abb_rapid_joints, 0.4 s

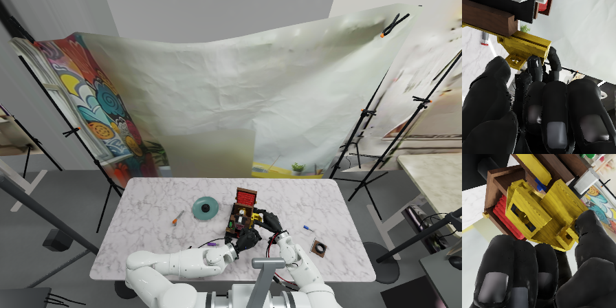R joints -103 -56 73 -119 -21 7 -4, 435 -85 256, 26 97 1, -97 26 0, 29, tips 17 -133 209, 29 -159 195, 12 -122 113, 25 -126 115, 25 -115 98. L joints 37 -40 7 -128 113 16 -18, 359 -46 251, 66 -20 -72, 30 -82 49, 23, tips -12 151 189, -1 171 193, -9 130 109, -4 127 98, 8 126 85. Camera -88 66 1320, 69 -1 -73, -1 -100 1
T_ROB_R: MoveAbsJ [-102.7,-56.4,72.7,-118.8,-20.8,7.0,-4.1], vmax, fine, tool0;
T_ROB_R: g_MoveTo 29.3;
T_ROB_R: Set_thumb [17.0,-132.7,209.3];
T_ROB_R: Set_index [29.5,-158.5,195.1];
T_ROB_R: Set_middle [12.3,-121.8,112.6];
T_ROB_R: Set_ring [25.3,-125.7,114.7];
T_ROB_R: Set_little [25.2,-114.6,97.9];
T_ROB_L: MoveAbsJ [37.4,-39.6,6.7,-128.3,112.7,15.7,-17.5], vmax, fine, tool0;
T_ROB_L: g_MoveTo 23.1;
T_ROB_L: Set_thumb [-12.2,151.3,188.6];
T_ROB_L: Set_index [-1.4,171.1,192.9];
T_ROB_L: Set_middle [-8.6,130.3,109.1];
T_ROB_L: Set_ring [-3.9,126.5,97.7];
T_ROB_L: Set_little [8.5,126.0,85.3];

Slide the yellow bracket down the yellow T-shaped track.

T_ROB_R: MoveAbsJ [-102.3,-56.8,72.1,-117.6,-20.9,6.3,-4.3], vmax, fine, tool0;
T_ROB_R: g_MoveTo 0.0;
T_ROB_R: Set_thumb [16.8,-133.0,209.3];
T_ROB_R: Set_index [29.5,-158.6,195.1];
T_ROB_R: Set_ring [25.2,-125.7,114.6];
T_ROB_R: Set_little [25.0,-114.6,97.7];
T_ROB_L: g_MoveTo 26.6;
T_ROB_L: Set_thumb [-11.7,151.8,188.3];
T_ROB_L: Set_index [-1.0,170.3,192.5];
